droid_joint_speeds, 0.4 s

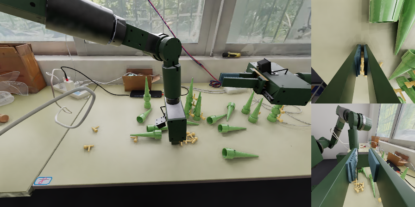R joints 36 36 -30 -106 25 -39 81, 488 -182 212, 8 100 -1, 100 -8 2, 21. L joints -52 105 40 -78 18 -63 32, 462 -58 13, 1 -10 -99, 100 3 0, 6. Torso joints 371. Base. Head 0 34. Camera 131 -2 377, 83 1 -56, 1 -100 -1

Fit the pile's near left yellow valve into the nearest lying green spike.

[0.00, 0.00, 0.00, 0.00, 0.00, 0.00, 0.00, 0.75, -0.11, -0.04, -0.05, 0.14, -0.08, -0.25, -0.01, 0.97, 0.000, 0.000, 0.000, 0.000, 0.00, 0.00]
